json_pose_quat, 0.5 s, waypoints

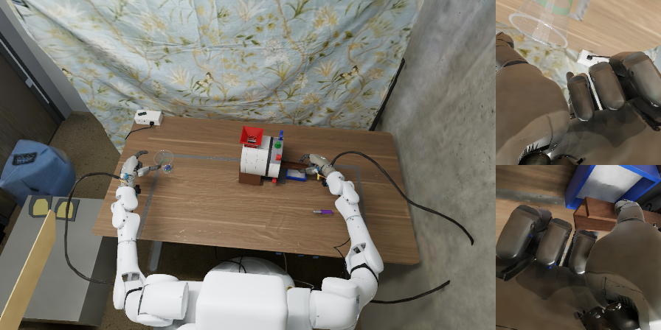R 707 -228 65, 11 49 -86, -98 19 -2, 31, tips -37 -152 234, -34 -195 235, -9 -152 134, 12 -153 130, 32 -157 124. L 638 485 144, 55 -45 -71, 66 75 4, 88, tips -66 121 227, -67 226 227, -23 155 127, -2 156 126, 18 164 119. Camera -106 5 1329, 54 2 -84, 6 -100 1
{"right": {"position": [0.707, -0.228, 0.065], "rotation": [0.208, -0.616, 0.743, 0.159], "gripper": 0.031, "thumb": [-0.037, -0.152, 0.234], "index": [-0.034, -0.195, 0.235], "middle": [-0.009, -0.152, 0.134], "ring": [0.012, -0.153, 0.130], "little": [0.032, -0.157, 0.124]}, "left": {"position": [0.638, 0.485, 0.144], "rotation": [0.364, 0.333, 0.862, -0.119], "gripper": 0.088, "thumb": [-0.066, 0.121, 0.227], "index": [-0.067, 0.226, 0.227], "middle": [-0.023, 0.155, 0.127], "ring": [-0.002, 0.156, 0.126], "little": [0.018, 0.164, 0.119]}}

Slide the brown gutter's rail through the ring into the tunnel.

{"right": {"position": [0.706, -0.222, 0.065], "rotation": [0.210, -0.614, 0.744, 0.159], "gripper": 0.000, "index": [-0.034, -0.194, 0.235]}, "left": {"position": [0.638, 0.485, 0.145], "gripper": 0.091, "middle": [-0.023, 0.155, 0.128]}}
